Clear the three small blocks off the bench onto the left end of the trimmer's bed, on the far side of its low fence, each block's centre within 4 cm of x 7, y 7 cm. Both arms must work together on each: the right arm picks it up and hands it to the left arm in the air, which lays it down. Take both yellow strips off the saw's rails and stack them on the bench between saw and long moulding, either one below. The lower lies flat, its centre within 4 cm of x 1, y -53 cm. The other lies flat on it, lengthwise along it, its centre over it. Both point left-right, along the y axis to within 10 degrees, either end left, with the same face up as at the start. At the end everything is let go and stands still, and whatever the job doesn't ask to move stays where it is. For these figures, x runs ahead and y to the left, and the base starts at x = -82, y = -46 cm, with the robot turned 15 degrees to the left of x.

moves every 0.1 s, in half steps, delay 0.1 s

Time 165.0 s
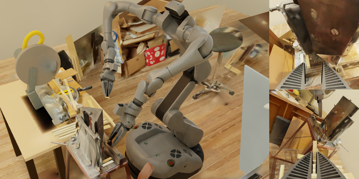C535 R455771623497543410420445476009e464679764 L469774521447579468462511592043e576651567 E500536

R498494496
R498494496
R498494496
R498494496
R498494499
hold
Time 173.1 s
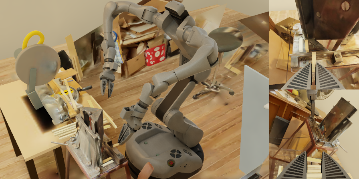C535 R454771622497543410419445477037e465680764 L479781526451584475454500589009e586658564 E500536

R458508484501512496500e485496476
R443512482501516496500e481496466
R435512475502518494500e479496460
R427512469502522494500e478498453
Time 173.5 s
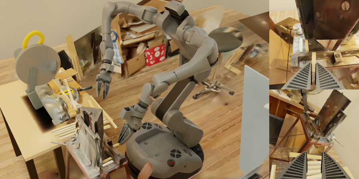C535 R443772618489544411415449486037e462680758 L479781526451584475454499589009e587658564 E500536

R418514465500524493500e477500444
R414518463500526493500e477502437
R412514455500528493500e478504431
R416514450498530492500e480506425
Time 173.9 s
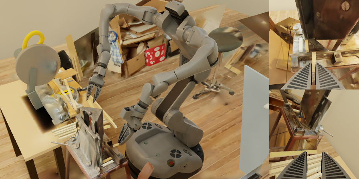C535 R425774611474545414411454503037e458680747 L479781526451584475454499589009e586658564 E500536

R416514450498534492500e483510420
R423514445497534491500e488514416
R431516445497534491500e493518412
R441518445494536491500e499522411
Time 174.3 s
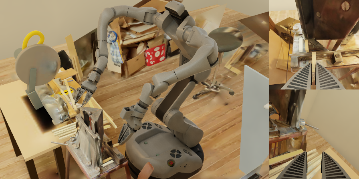C535 R408777601456545423412461527037e455682731 L479781526451584475454499589009e586658564 E500536

R453518443493536488500e504526410
R468524446493536486500e511526409
R482528450493536486500e517528411
R500532452494534484500e522530414
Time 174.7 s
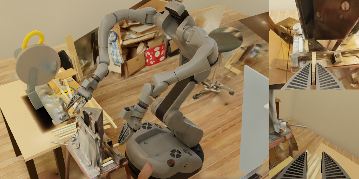C535 R400781591440547435420471552037e457687714 L479781526451584475454499589009e586658564 E500536

R516536458495534482500e526532419
R527542465494534480500e531532423
R543548471495532478500e535532428
R552548474497530479500e538530434
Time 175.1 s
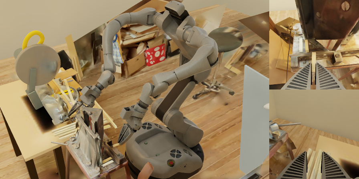C535 R404789585433555449432485572037e463692699 L479781526451584475454499589009e586658564 E500536

R562548481499528480500e539528440
R569548485499526480500e539526447
R570546488499524480500e538524453
R568542492500520481500e535520461
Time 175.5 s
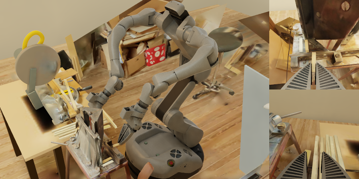C535 R417799583434564462446494584037e470697688 L479781526451584475454499589009e586658564 E500536

R563534495501516484500e531516468
R553528496502514487500e525514476
R539520499501510491500e519512481
R523514501501506496500e512506489
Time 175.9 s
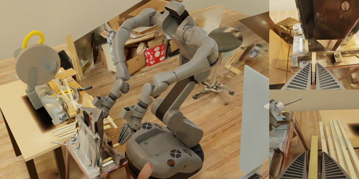C535 R428805582437571468453499588037e475700683 L479781526451584475454499589009e586658564 E500536

R509506501e504502493
hold
R492500505
R492500505
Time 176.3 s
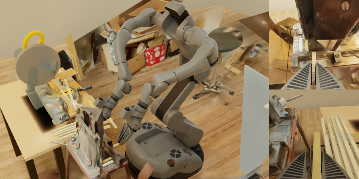C535 R430806581438572469454499589037e476701682 L479781526451584475454499589009e586658564 E500536

R495500504
hold
hold
hold
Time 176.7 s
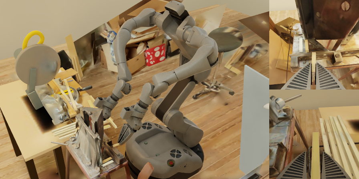C535 R429806582437571469455499589037e477701682 L479781526451584475454499589009e586658564 E500536

hold
R497510498501500496500 L493502493
R495520497504500491500 L484502485501498498492
R497526498505500489500 L477504485
R501526496505498489500 L475506486501498498492
R503526495505498489500 L477508487501496498492
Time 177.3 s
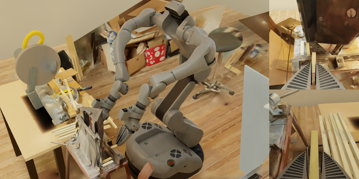C535 R428809582442576471455499589037e478703681 L475781522452584475452499588009e581658564 E500536

R505522496505500489500 L476510489
R507518497504500491500 L476512489499498497492
R506514494503500492500e508526503 L474510488
R506510494e507524504 L474512488501498498492
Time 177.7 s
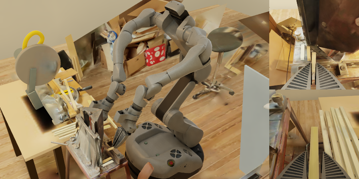C535 R428812581446580473455499589037e479705681 L470782519453585474450499587009e574659565 E500536

R500514507 L476516489502496497492
R501508503 L478518490
L479520491
L481524492501498498492
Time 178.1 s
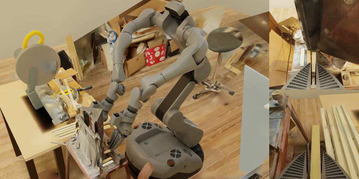C535 R428813581447580474455499589037e480708681 L466784516455585474449499586009e567661567 E500536

L480524494
R500504500500498500474 L483528496501498498492
R500504500500498500474 L488530497502496497492
R498496506501500498487 L493528500
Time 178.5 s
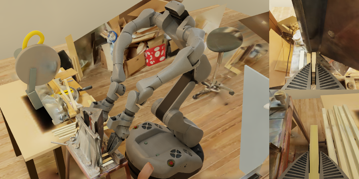C535 R429813580447580472454500589022e480707681 L464789514457586473446499584009e561664568 E500536

R497490508501502498490 L493526503
R495482511502498501490 L495520504501498498492
R491474513502494501490 L493514503
R489468510499490502490 L496510502
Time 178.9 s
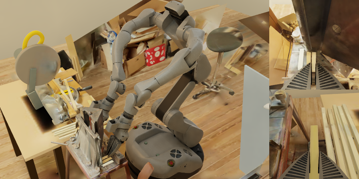C535 R430811583449581473452499588022e477704683 L463792514458587473445499583009e558666569 E500536

R485466509499490502490 L497508501
R487470513499488502490 L499506502
R487474516499486502490 L498506503
R487474516499484502490 L498506503500500500514
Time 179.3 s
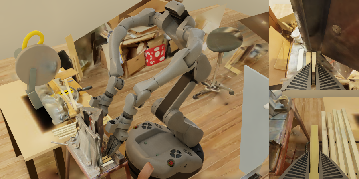C535 R429807586451581468445499584022e470697688 L463792514458587473445499583009e558666569 E500536

R487472516499484502490 L499506504500500500509
R488474518500482500490 L503494507498500499507
R489476521500482500490 L507482507
R486470532499474502490 L514468512
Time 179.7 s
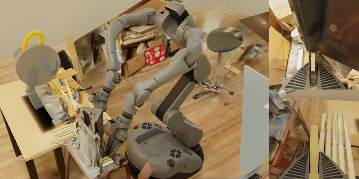C535 R428803590455581463435499576022e464689696 L463791515458587473445500583016e560665569 E500536

R488466540499468502490 L522460517
R485460545500466500490 L526458522
R484458542500464500490 L528456523
R483458544499464502490 L531460525502500501528
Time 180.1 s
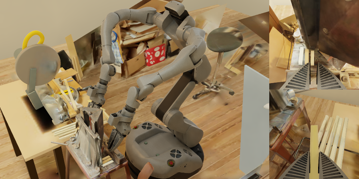C535 R427798599466581453418499558022e458678708 L468783519458587473445500583016e568659567 E500536

R485460545499466502490 L532462528502500501528
R485460545500466500490 L534464529500500500516
R485460545500466500490 L534464529
R485460545499466502490 L534466529
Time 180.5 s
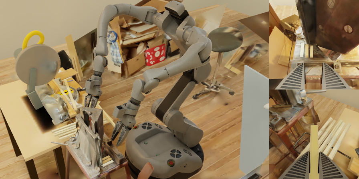C535 R425791608479581445406499535022e456670720 L474775525458587473445500584044e579655565 E500536

R486460543499466502490 L534468532
R486462543500466500490 L534468532
R480460545500466500490 L534468532
R480464542499466502490 L531472530
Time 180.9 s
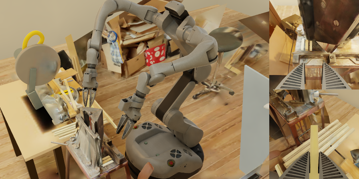C535 R424786618495581442400500510022e456664728 L481769531458587473445500584044e589653565 E500536

R483466534496466502490 L529474529
R485472526497472501490 L524480523
R486478522499478502490 L518484516
R488484514501482503490 L514490512
